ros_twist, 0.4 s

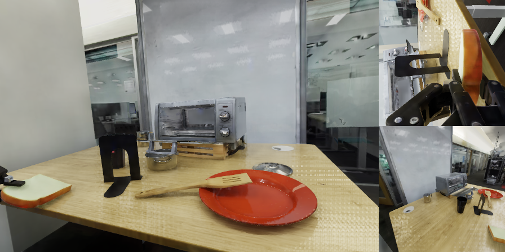R 280 143 50, 62 -73 -29, -18 22 -96, 26. Camera 79 -474 246, 88 46 -13, 45 -89 -7

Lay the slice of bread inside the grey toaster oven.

twist: {linear: {x: 0.000, y: 0.001, z: 0.006}, angular: {x: 0.01, y: 0.00, z: 0.01}}
gripper: {position: 0.018}
